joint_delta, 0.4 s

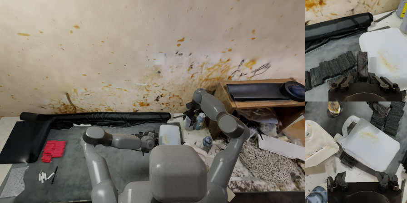R joints 62 62 -123 62 52 19 -74, 583 -264 311, -6 13 -99, 88 48 1, 75. L joints -34 -65 92 -104 -129 5 -50, 524 -9 170, 57 -20 -80, -34 -94 0, 26. Camera -113 36 1359, 67 -2 -75, -3 -100 1

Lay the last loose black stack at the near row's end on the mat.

R504508487500505503502501 L558541499488522432444474
